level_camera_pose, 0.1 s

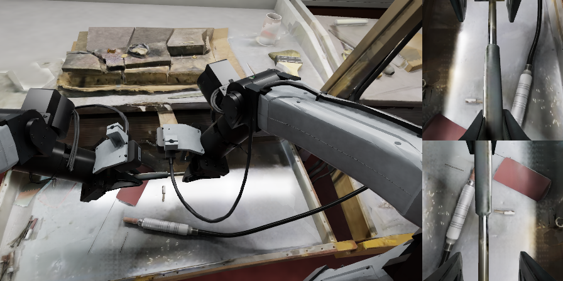R -7 428 230, -50 86 -8, -19 -1 98, 44. L -109 436 206, 72 68 14, 19 -1 -98, 13. Camera 622, 8 81 58, 99 -10 0
R498607308450586492481499598044 L473609302572568514519499402013

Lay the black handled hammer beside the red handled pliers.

R500597308450586491481499598045 L472608302572568515521499402000
